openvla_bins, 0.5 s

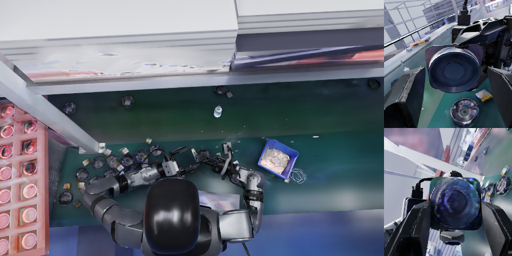R 24 101 912, -92 -38 -2, -4 4 100, 48. L 5 101 910, 92 -38 6, 38 93 -1, 61. Camera 1000, 0 -36 -93

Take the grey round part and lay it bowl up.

128 128 128 128 129 128 135 128 128 129 128 128 129 116
